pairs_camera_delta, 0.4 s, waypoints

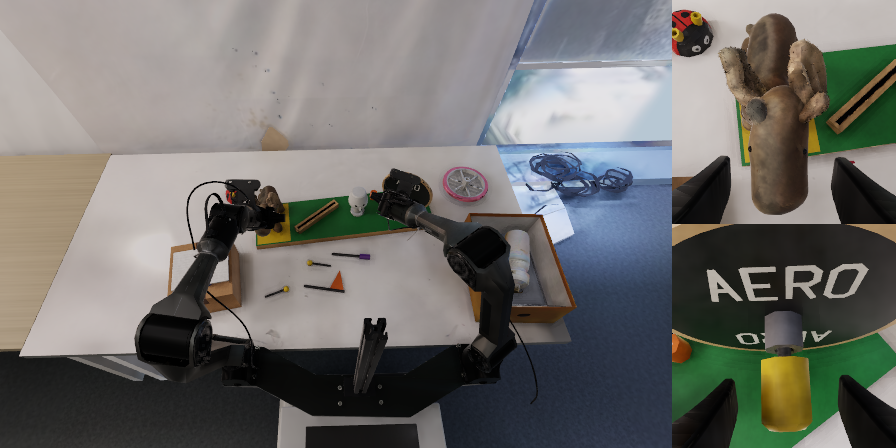R 197 -61 1052, 28 -6 96, 90 35 -25, 59. L -203 -19 923, 5 -3 100, 100 2 -5, 59. Camera 966, -1 -55 -84

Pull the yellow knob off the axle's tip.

R: position x=-1 y=-1 z=+0 rotation rx=+0.2 ry=+0.1 rz=+0.2 grip=-42 | L: position x=-22 y=+3 z=-11 rotation rx=-0.1 ry=-0.7 rz=+0.0 grip=-3
